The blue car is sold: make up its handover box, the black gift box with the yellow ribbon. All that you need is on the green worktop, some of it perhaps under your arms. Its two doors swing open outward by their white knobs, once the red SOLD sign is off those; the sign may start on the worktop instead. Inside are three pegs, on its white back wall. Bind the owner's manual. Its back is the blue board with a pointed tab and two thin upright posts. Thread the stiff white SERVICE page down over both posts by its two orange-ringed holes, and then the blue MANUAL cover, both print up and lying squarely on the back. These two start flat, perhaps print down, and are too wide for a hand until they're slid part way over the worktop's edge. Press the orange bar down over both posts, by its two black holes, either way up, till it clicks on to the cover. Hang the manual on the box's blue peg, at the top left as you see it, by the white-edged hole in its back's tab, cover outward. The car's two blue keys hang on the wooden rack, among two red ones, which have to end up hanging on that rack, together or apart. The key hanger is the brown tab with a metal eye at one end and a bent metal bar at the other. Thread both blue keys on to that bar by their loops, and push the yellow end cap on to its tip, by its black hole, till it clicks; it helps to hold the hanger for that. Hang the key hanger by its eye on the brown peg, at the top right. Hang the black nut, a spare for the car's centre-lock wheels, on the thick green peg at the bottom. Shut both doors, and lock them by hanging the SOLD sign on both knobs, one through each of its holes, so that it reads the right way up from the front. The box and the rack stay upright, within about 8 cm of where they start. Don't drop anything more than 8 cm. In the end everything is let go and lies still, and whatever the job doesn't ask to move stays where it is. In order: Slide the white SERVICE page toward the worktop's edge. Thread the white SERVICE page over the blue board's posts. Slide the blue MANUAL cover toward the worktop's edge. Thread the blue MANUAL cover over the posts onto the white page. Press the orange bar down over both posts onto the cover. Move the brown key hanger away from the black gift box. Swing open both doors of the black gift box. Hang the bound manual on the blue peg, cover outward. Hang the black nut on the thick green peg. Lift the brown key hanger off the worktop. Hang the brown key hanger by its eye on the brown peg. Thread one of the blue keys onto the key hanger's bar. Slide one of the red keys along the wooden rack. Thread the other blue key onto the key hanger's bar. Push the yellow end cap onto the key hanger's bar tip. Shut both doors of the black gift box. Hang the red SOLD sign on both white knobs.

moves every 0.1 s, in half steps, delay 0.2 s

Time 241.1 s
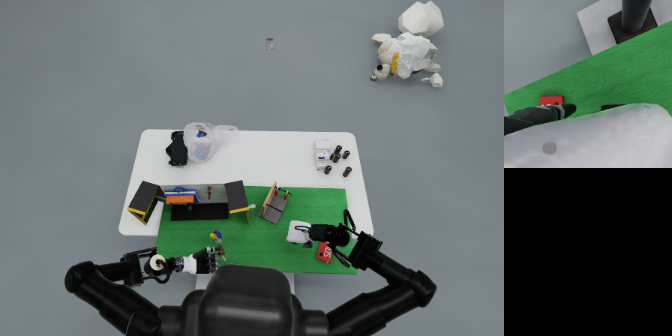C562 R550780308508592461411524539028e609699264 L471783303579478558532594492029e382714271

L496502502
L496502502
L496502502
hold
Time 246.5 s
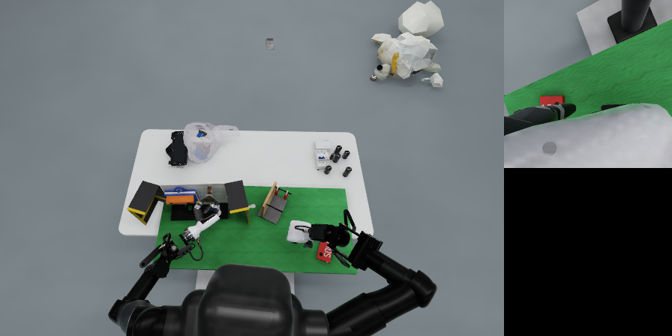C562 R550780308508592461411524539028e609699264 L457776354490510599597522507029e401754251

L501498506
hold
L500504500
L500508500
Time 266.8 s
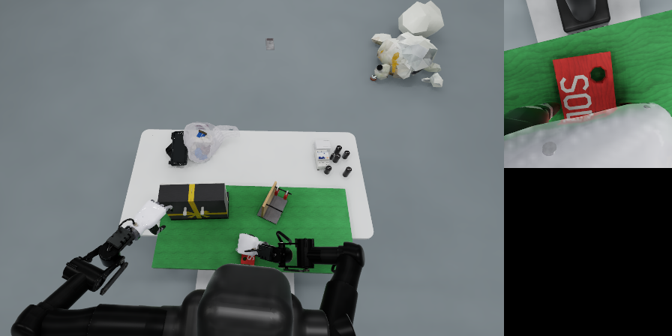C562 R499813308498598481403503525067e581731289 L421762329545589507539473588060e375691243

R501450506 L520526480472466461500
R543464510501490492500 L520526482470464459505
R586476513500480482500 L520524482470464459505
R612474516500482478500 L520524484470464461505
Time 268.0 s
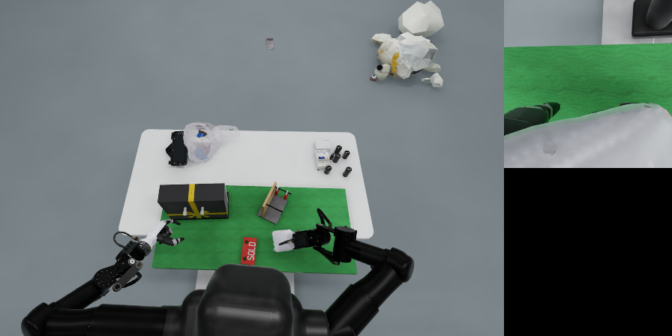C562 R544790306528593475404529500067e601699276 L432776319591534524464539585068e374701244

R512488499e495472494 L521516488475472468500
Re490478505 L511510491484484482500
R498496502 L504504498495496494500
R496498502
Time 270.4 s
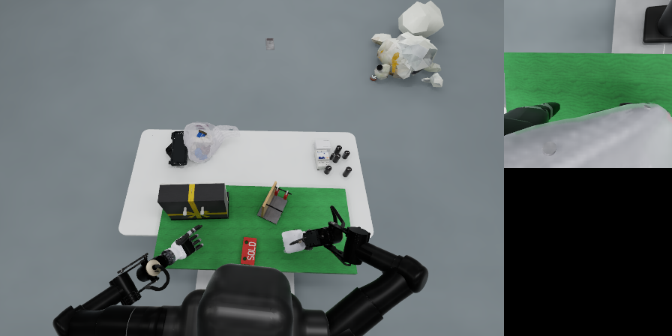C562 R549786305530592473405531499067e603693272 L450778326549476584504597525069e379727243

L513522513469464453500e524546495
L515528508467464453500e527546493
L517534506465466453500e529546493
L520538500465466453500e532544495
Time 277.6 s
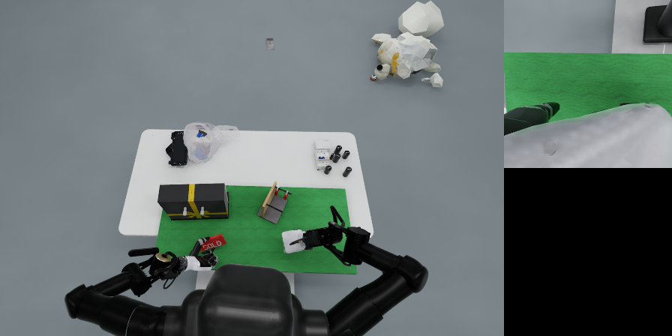C562 R549786305530592473405531499067e603693272 L455794315540521589522592468059e379723256

L442446577539510524490
L455450569532506519490
L462458558526504515490
L481476532515502506490
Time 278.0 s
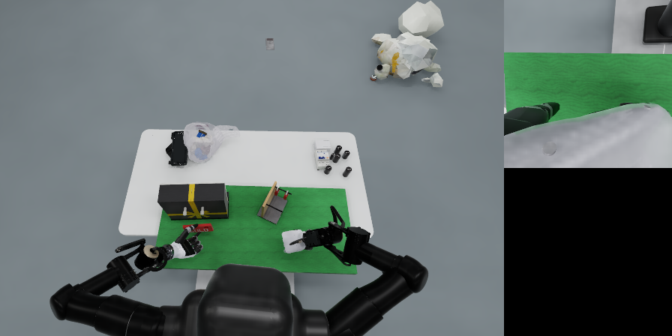C562 R549786305530592473405531499067e603693272 L444783328547504588504600494059e377715256

L495488513
L502496502
hold
hold
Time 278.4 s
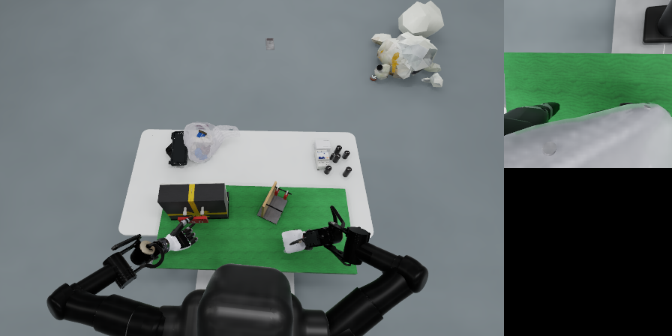C562 R549786305530592473405531499067e603693272 L441781332548500588500600500059e376713256

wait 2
L501498506
L501498510
L503498512
L505500510
L503500510498502500490
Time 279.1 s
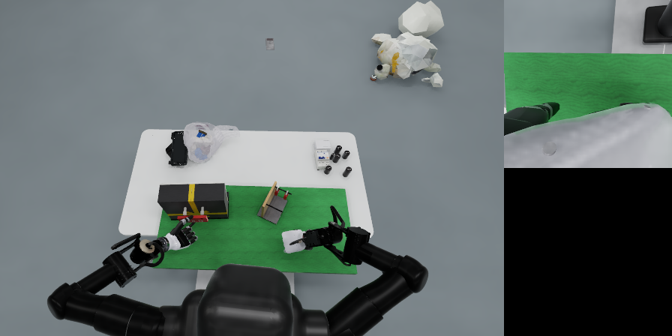C562 R549786305530592473405531499067e603693272 L441780334548499588501600500059e376713257

L503500510
L503498512
L503498512
L503498512
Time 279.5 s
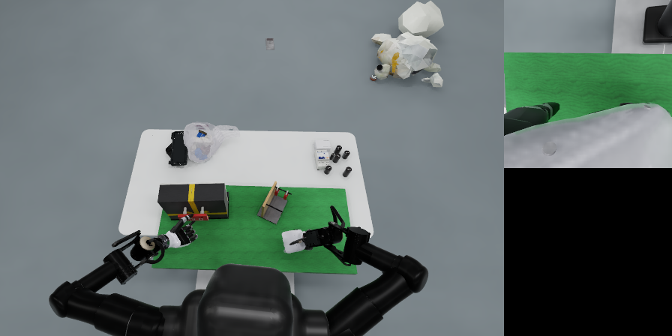C562 R549786305530592473405531499068e603693272 L441780335548500588500600499059e377714258

L501498512
L501500508
L502500504
hold
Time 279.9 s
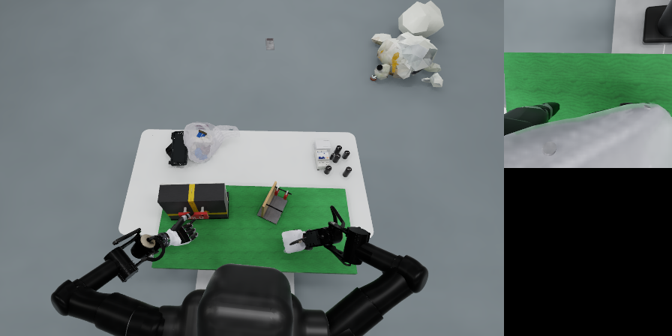C562 R549786305530592473405531499068e603693272 L441780337548500587501600499059e377714259

hold
L501498508
L501498512
L501500514498500498490
L502500516
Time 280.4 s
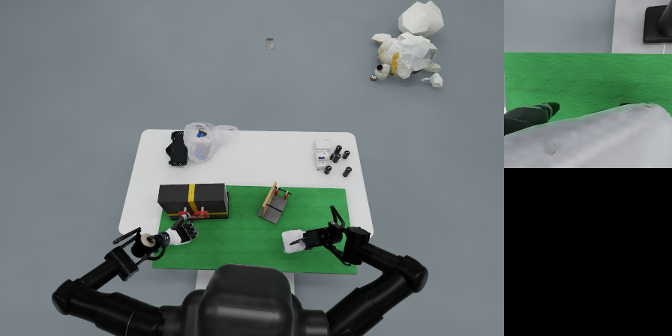C562 R549786305530592473405531499068e603693272 L441780338548501587500600499059e378715260

L502498516
L501498514
L501498510
L501498508
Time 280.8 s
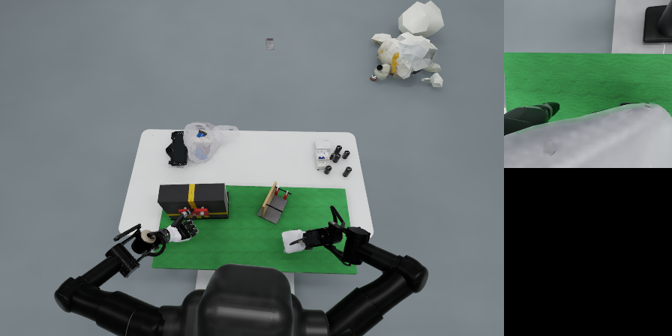C562 R549786305530592473405531499068e603693272 L441780341548501588501600498059e378715261

L501500510
L503500508
L502502504
L502506502
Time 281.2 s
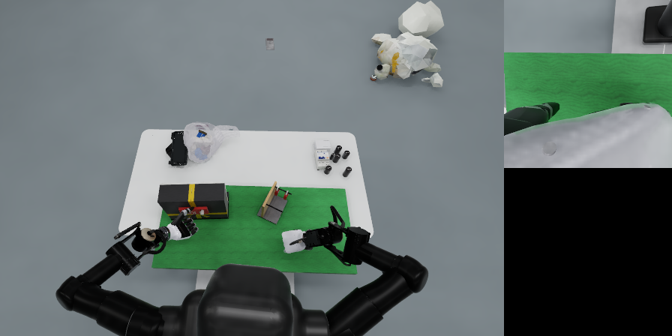C562 R549786305530592473405531499068e603693272 L441780343548501588501600498059e379716262

L502504500e501494508
L504502498e501492508
hold
hold
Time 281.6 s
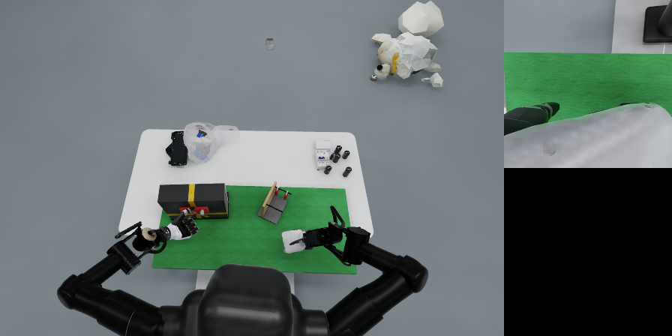C562 R549786305530592473405531499068e603693272 L441781343548501588501600498059e379716263

hold
hold
hold
L500502500500500500520
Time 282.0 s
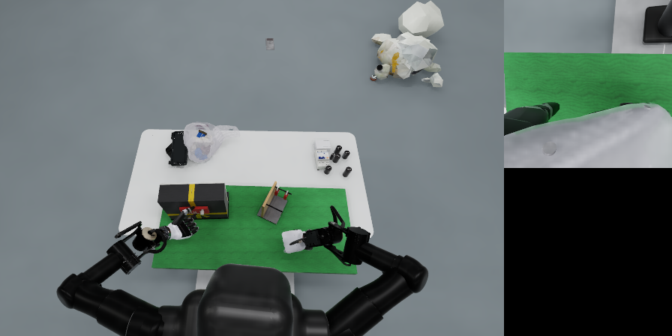C562 R549786305530592473405531499068e603693272 L441781343548501587501600498059e379715263

L500500500500500500520
L500500502500500500516
L500500502500500500505
hold
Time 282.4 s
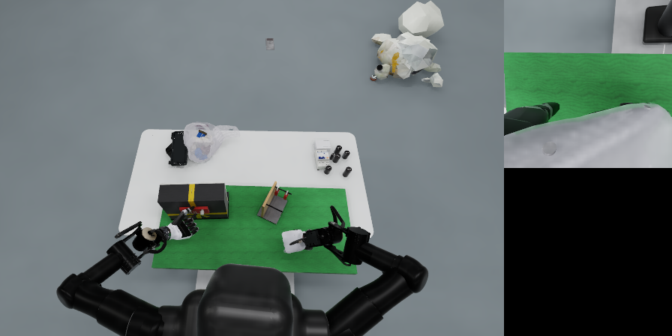C562 R549786305530592473405531499068e603693272 L441781343548501587501600498067e379715263

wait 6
L501500486
L499500472
L496500466
L492500467
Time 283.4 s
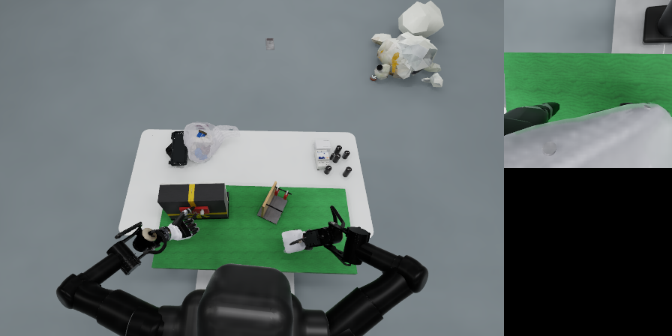C562 R549786305530592473405531499068e603693272 L442781340549501587502600498068e378714262

L472494459500500502505
L451490453500500502505
L458496468
L459496474498498502505
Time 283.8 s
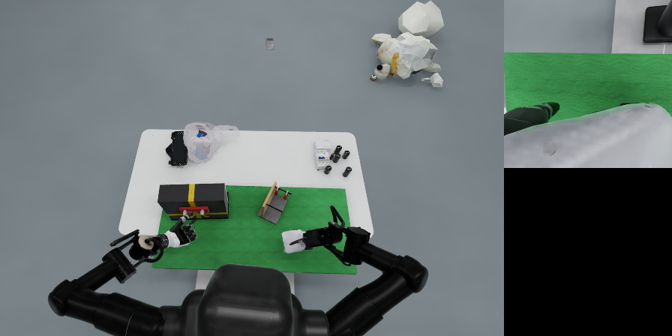C562 R549786305530592473405531499068e603693272 L438779333549500587502600499070e376710257

L459490472
L451490473
L468496483
L474496487
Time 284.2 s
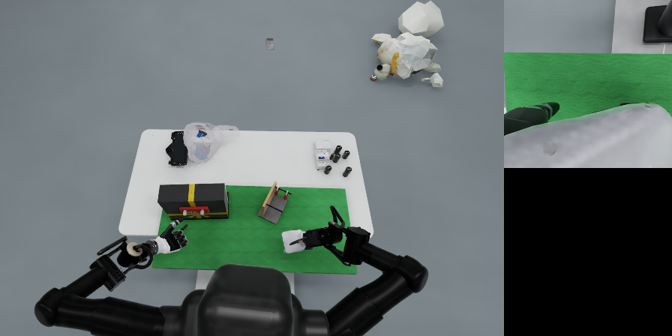C562 R549786305530592473405531499068e603693272 L431778328549501587502600498073e375704252

L476494486
L474496487
L479498488
L483498490
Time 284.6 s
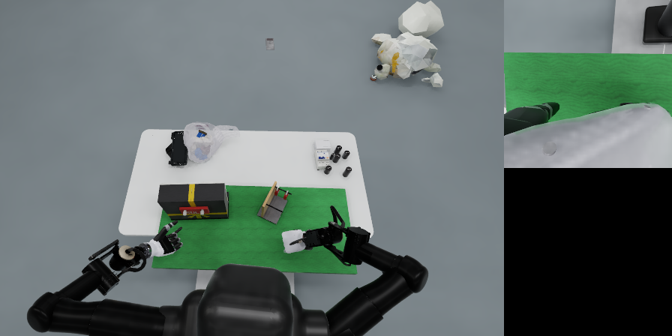C562 R549786305530592473405531499068e603693272 L426777325549501587502600498073e374700250

L485498492
L487498493
L487498493
L487498493
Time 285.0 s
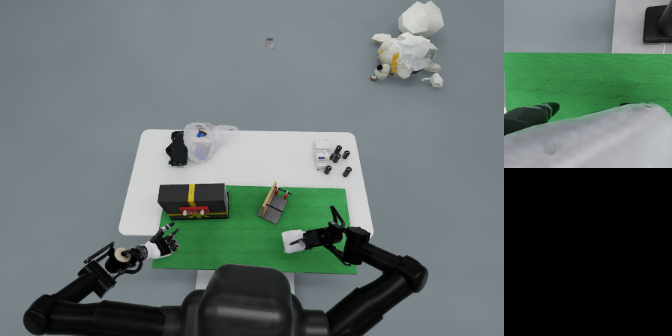C562 R549786305530592473405531499068e603693272 L424776324549501587501600498073e374698248

L487498493
L490498497
L494500499
hold
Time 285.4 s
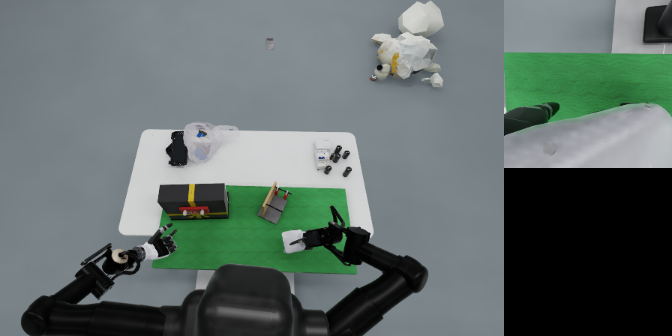C562 R549786305530592473405531499068e603693272 L422776323549501587501600498073e374697248

hold
hold
hold
hold
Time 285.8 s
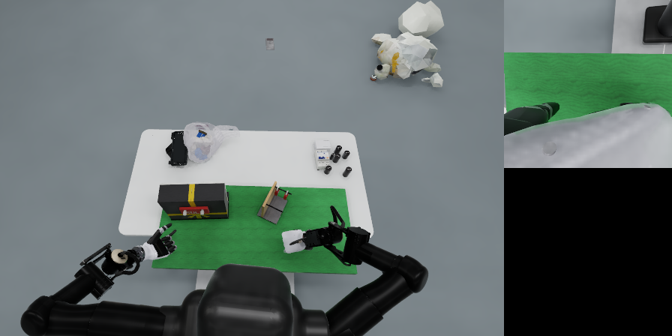C562 R549786305530592473405531499068e603693272 L422776323549501587501600498073e374696247

hold
hold
hold
hold
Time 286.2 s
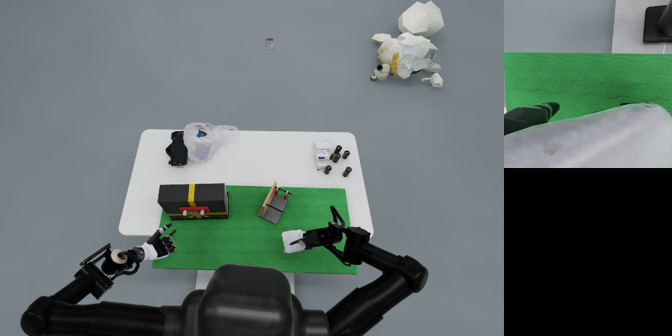C562 R549786305530592473405531499068e603693272 L422776323549501587501600498073e374696247

hold
hold
hold
hold
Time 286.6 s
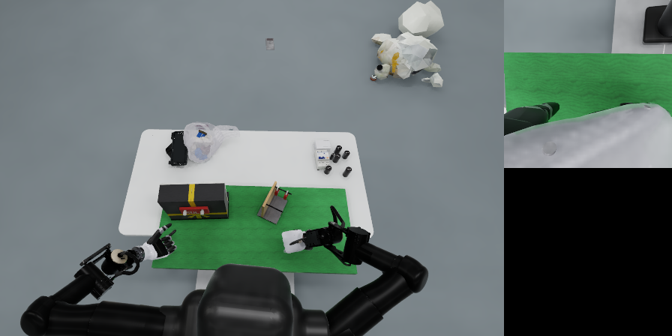C562 R549786305530592473405531499068e603693272 L422776323549501587501600498073e374696247

done
